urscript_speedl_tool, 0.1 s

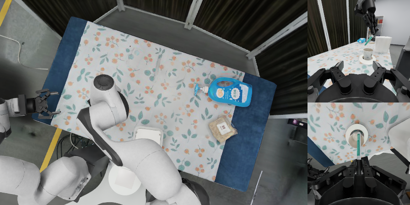R -244 1165 61, -23 93 -28, 78 0 -63, 15. L -467 1256 123, 98 17 13, 14 0 -99, 85. Camera 1372, 0 100 10, 100 0 0

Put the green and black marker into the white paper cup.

speedl(in_tool([-0.099, -0.018, 0.009, -0.01, -0.27, -0.02]), a=5) # right
rq_move(255) # right
speedl(in_tool([0.000, 0.000, 0.000, 0.00, 0.00, 0.00]), a=5) # left
rq_move(0) # left
